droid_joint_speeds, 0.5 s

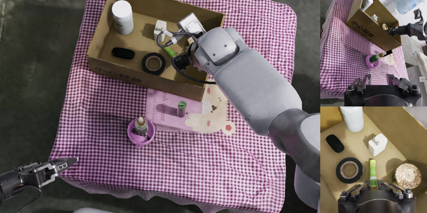R joints -2 81 -67 39 61 -32 -16, 621 17 15, 26 32 -91, 78 -63 0, 13. L joints 39 -6 62 -118 -107 -18 11, 280 191 163, 58 -58 -58, 0 -71 71, 33. Camera 125 -39 1172, 30 6 -95, 20 -98 0

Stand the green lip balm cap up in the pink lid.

[-0.06, -0.68, 0.14, 0.99, 0.07, 0.39, 0.28, 1.00, -0.08, -0.03, -0.05, -0.05, 0.08, 0.12, -0.16, 0.63]
